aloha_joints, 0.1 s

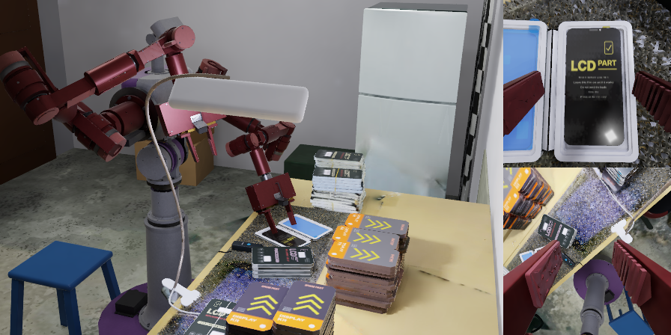R joints 54 32 -13 -112 114 100 98, 348 -396 389, 30 -1 -96, -67 -72 -20, 44. L joints 23 92 -3 -96 -39 85 -69, 465 -55 49, 45 -22 -87, -45 -89 -1, 80. Camera 949 -1674 865, -32 88 -34, 94 35 0
[0.409, 1.603, -0.045, -1.680, -0.679, 1.486, -1.207, 0.87, 0.942, 0.556, -0.229, -1.950, 1.995, 1.754, 1.705, 0.48]

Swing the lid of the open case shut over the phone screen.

[0.409, 1.603, -0.046, -1.680, -0.680, 1.486, -1.207, 0.86, 0.942, 0.556, -0.229, -1.950, 1.995, 1.754, 1.705, 0.48]
